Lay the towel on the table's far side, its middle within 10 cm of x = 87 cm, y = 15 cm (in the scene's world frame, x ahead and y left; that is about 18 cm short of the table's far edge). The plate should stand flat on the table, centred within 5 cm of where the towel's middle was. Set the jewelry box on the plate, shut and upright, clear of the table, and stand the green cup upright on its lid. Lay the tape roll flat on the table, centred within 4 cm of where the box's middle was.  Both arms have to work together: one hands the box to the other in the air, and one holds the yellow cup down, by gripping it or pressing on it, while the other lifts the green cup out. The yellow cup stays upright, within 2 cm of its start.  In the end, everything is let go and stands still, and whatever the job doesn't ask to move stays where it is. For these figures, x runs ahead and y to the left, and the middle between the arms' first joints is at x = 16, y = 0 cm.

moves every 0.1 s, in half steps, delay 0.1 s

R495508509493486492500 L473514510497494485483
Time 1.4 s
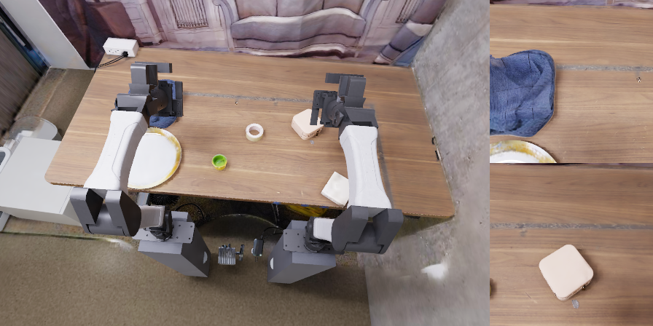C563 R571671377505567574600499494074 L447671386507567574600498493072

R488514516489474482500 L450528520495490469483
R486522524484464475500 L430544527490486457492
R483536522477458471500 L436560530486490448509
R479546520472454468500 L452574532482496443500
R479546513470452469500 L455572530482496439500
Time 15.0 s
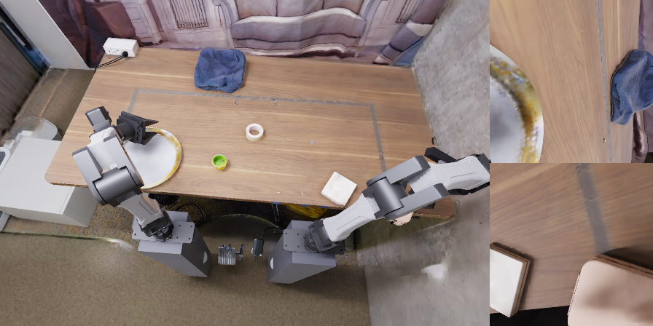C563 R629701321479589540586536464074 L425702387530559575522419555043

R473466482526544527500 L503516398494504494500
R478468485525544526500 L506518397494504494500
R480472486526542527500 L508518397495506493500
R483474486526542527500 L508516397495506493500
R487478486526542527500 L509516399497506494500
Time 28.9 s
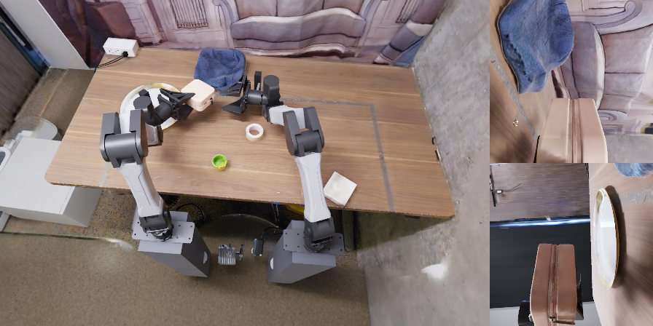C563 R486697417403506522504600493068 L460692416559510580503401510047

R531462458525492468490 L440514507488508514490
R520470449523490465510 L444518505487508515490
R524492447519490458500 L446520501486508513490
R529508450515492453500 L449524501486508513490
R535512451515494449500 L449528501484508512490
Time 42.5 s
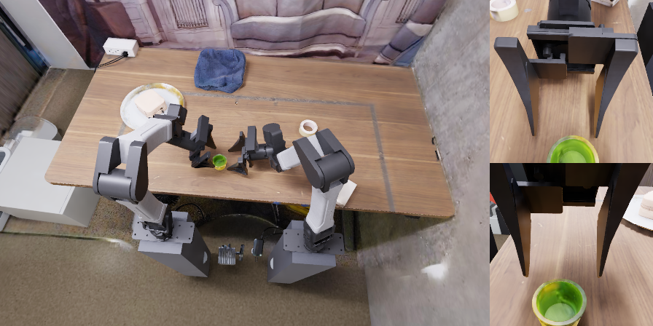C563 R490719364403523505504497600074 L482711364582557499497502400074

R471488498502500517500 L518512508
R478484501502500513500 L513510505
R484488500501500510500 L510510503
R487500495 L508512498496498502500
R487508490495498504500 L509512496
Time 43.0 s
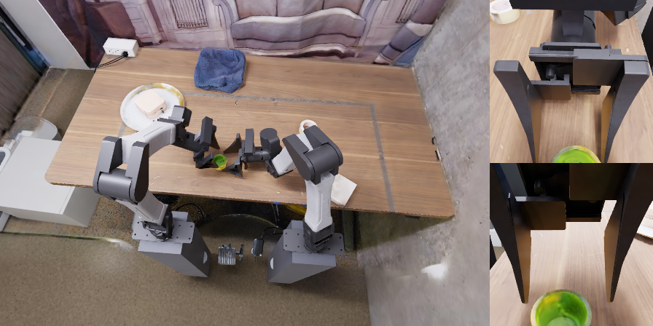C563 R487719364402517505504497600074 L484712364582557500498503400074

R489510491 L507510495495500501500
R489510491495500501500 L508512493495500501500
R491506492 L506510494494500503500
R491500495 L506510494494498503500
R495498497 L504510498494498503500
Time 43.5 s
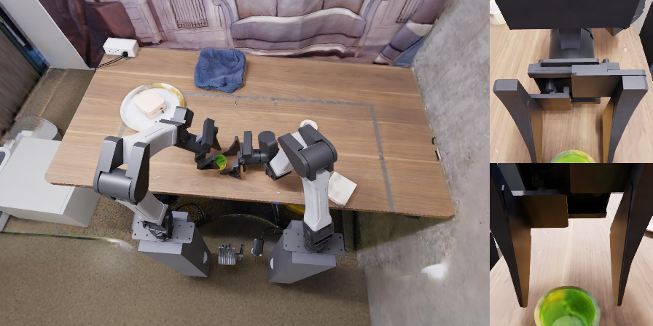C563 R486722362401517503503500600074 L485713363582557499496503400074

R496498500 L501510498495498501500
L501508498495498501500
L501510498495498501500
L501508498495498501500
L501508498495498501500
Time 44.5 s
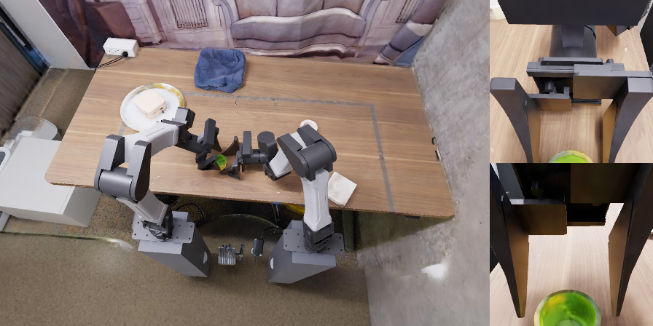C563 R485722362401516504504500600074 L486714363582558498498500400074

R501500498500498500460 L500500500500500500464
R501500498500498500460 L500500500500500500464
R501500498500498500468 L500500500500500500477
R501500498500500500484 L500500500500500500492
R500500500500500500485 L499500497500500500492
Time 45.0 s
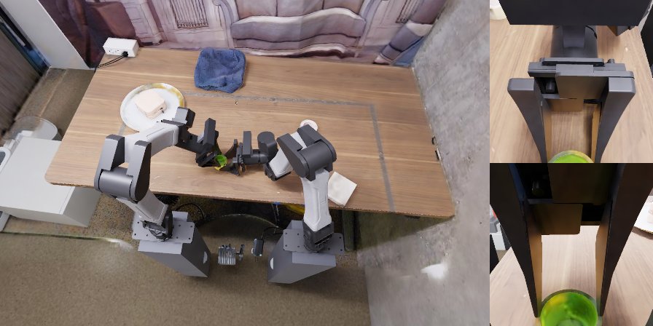C563 R485722362401516504504500600044 L486714363582558498498500400046

R500500500500500500485 L499500497500500500492
L498494492496500500490
L496488484492500502490
L496474484492500502490
L496464484492500502490
L496460484492500502490
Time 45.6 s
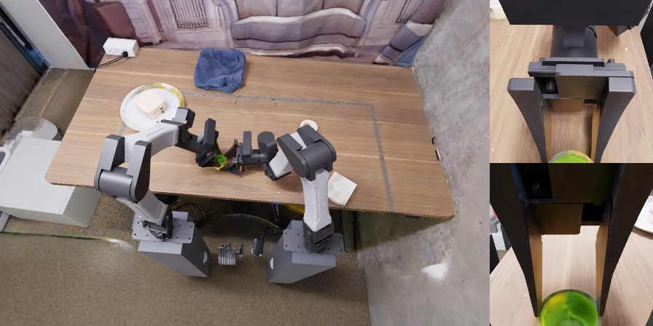C563 R485722362401516503503501600044 L486714363581558498498499400046

R502500504 L499454490496500500490
R503500506 L500454496
R501500505 L501454498501500498490
L502454501
L502452504506500497490
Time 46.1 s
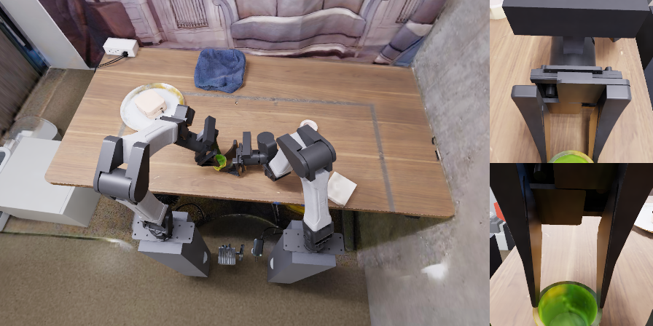C563 R484722361401516502502501600044 L485711362581559496498497400046

L502450508506500497490
L502454508506500497490
L502458508506500497490
L503462506506500497490
L503464506506500497490
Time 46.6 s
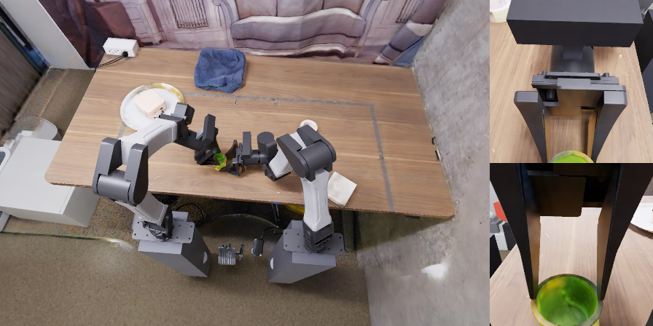C563 R485722361401516502503501600044 L485709362581559496498497400046

L502464508506500497490
L502464508506502497490
L502468508506502497490
L501480505
L501494498
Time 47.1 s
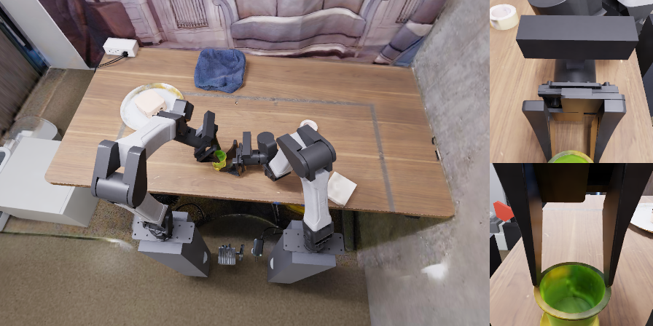C563 R485722361401516503503501600044 L486705363581558498498499400046

hold
hold
hold
hold
hold
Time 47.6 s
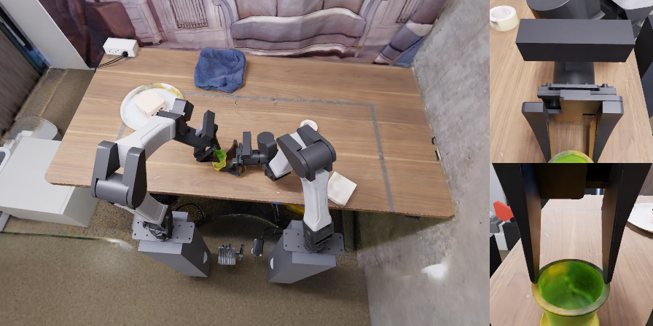C563 R485722361401516503503501600044 L486705363581558498498499400046

R506516494497498494531 L472492496498500499490
R511532485495496488531 L443482491495500501490
R528526484493494480525 L418470527495484501490
R544514484493496475500 L406460564497470501490
R560506479490496469500 L405466586498460499490
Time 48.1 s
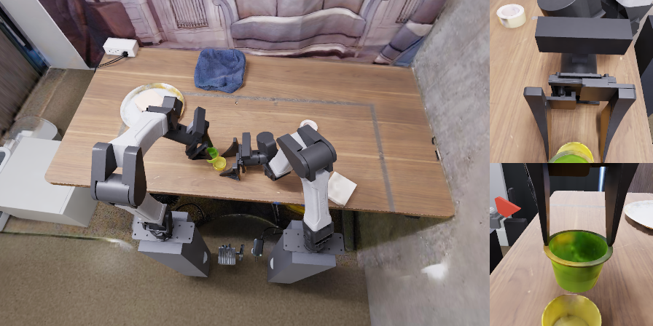C563 R486723361402520501501499600075 L475699367581558505506500400046

R571500481490498469500 L404478595496456500490
R575490478490498469500 L403490597491454499490
R572480479493496473500 L401492600489450499490
R563458495499498478500 L398496605491448499490
R557442509503500483500 L393498611494446499490
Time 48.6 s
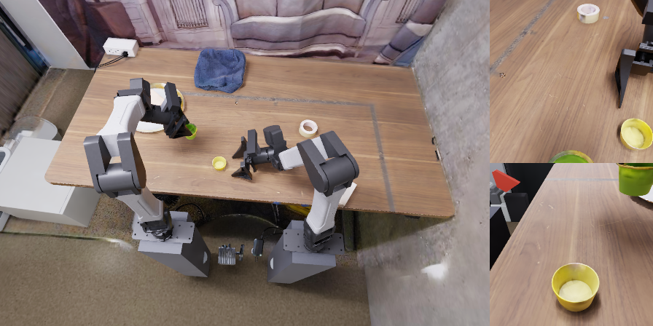C563 R498720360407536501502502600074 L456693387577556529535501406046

R538454506503500490500 L387502617495444501490
R524472495501500494500 L382506621496442502490
R513490485 L380508621496440502490
R510492487 L378510621496438502490
R508488491 L375514622496438502490
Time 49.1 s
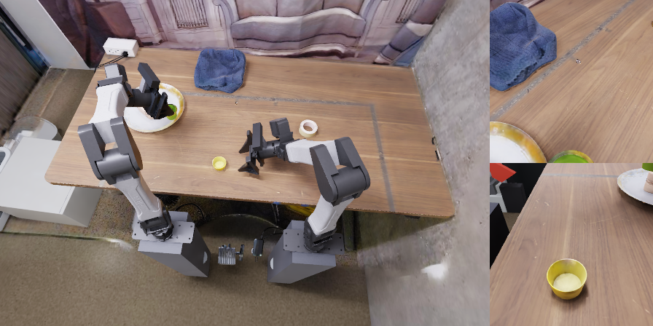C563 R503716362408540502503501600074 L436690407565556552562500422046

R506486494 L372518623496438502490
R504486498 L376524620499442502490
R503490499 L380528618501446503490
R502494501 L404536590501458503490
L427544567501468503490
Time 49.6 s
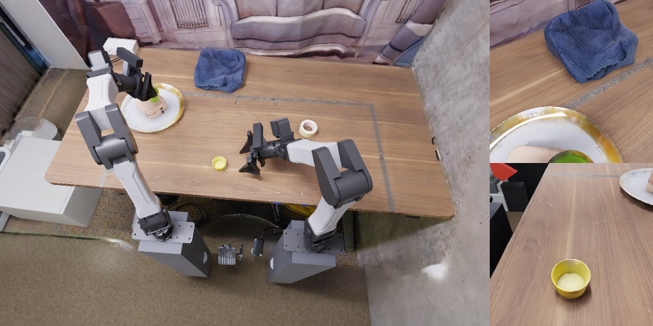C563 R503714361409540502503501600074 L418691425548556567581501441046

L452548539499478502490
L465548529499484502490
L471552518497486501490
L476560509494488499490
L479562504492488498490
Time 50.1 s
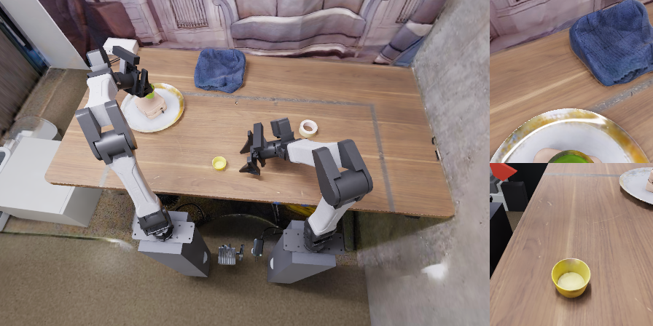C563 R503714361409541502503501600074 L414694431543555572585503447046

L479564500489488496490
L479560500488488498490
L478554501489490499490
L482556495488490498528
L485560489484492496528
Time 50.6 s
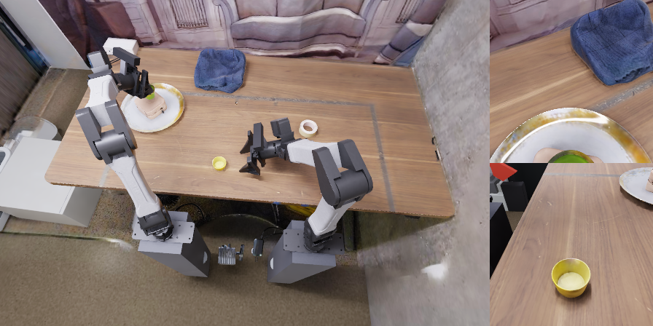C563 R503714361409541502503501600074 L414696431543555572585503447049

L484538479486492497522
L482512471488494498500
L483496458486496497500
L487482446484498496500
L480448442492498498500
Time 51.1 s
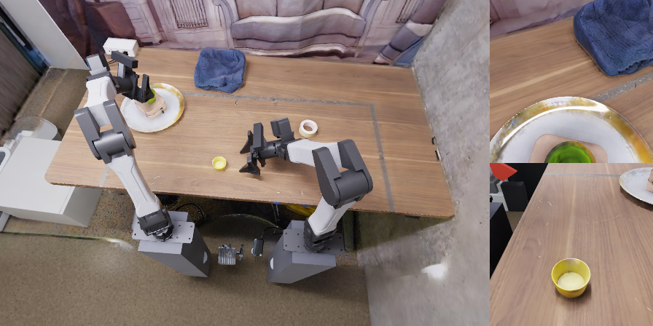C563 R503714361409541502503501600074 L411699428542558569586498450075

L473408446
L470384455509500505500
L471378465515500506500
L485404470513502505500
L493430475508502502500
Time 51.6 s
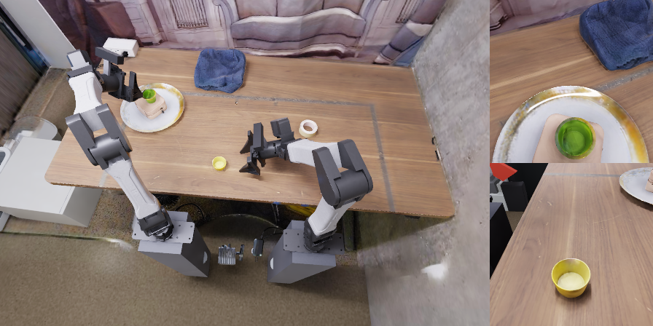C563 R503714361409541502503501600074 L404688420540559570588497452075

L498454483
L499464486
L500466488
L501470491
L500472493505502503500
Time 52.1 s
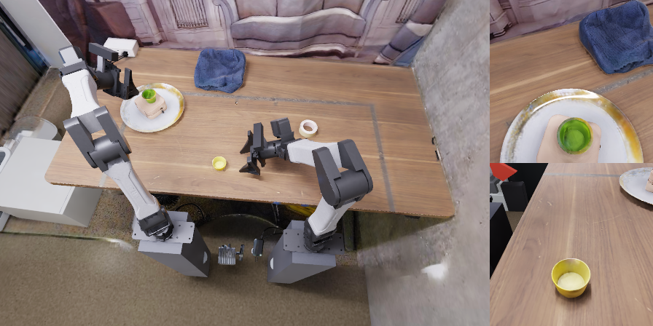C563 R503714361409541502503501600074 L404683419540559570588498452075

L499472495505502503500
L499472495505502503500
L499472495505502503500
L500474496506502501500
L502476497
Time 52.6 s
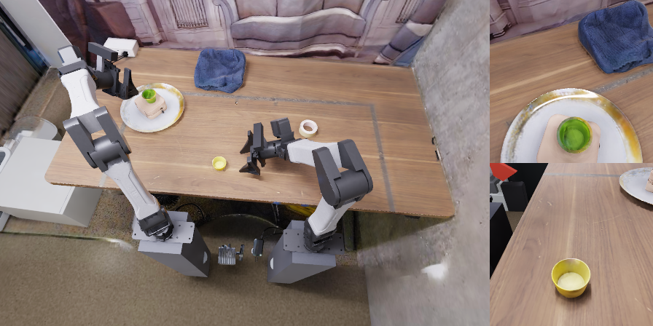C563 R503714361409541502503501600074 L403683418540559570587498452075

L502482497
L500490500
hold
L500504500
L500506500
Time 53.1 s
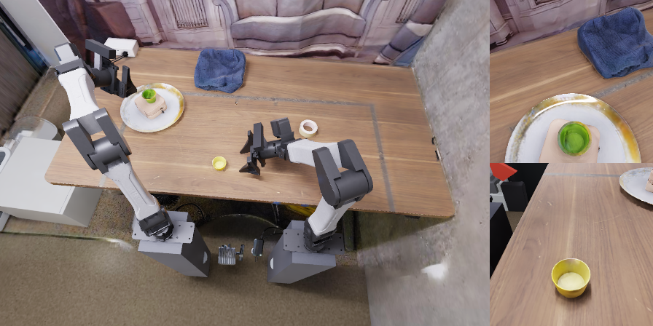C563 R503714361409541502503501600074 L404679418540557572587500451075

L500506500
L500506500
L500506500
L500506500
L500506500
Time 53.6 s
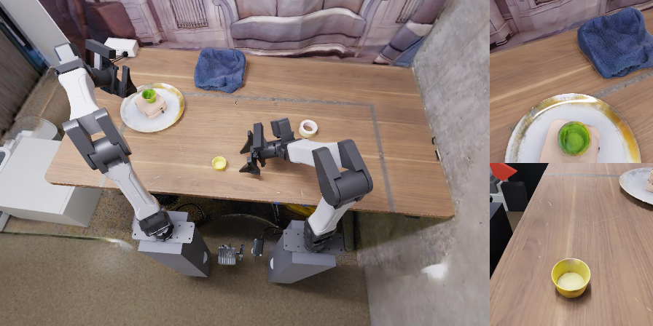C563 R503714361409541502503501600074 L404679418540557572587500451075

L500506500
L500506500
L500506500
L500506500
L500506500
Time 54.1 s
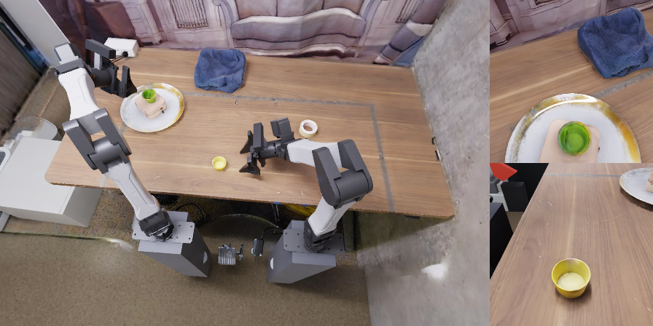C563 R503714361409541502503501600074 L404679418540557572587500451075

L500506500
L500506500
L500506500
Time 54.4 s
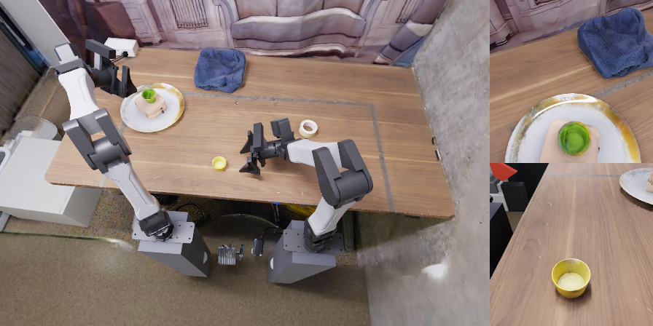C563 R503714361409541502503501600074 L404679418540557572587500451075

L500506500
L500506500
L500506500
L500506500
done
